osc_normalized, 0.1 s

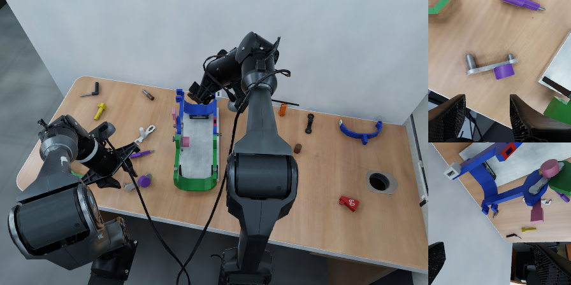R 378 15 239, 33 54 -78, -92 37 -14, 90. L 164 174 85, 14 -32 -94, 64 -69 33, 45. Camera -178 -117 807, 56 11 -82, 20 -98 1

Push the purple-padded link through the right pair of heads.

[0.000, 0.000, 0.000, 0.000, 0.000, 0.000, -0.98, 0.010, -0.008, -0.015, -0.038, 0.026, 0.041, 0.01]
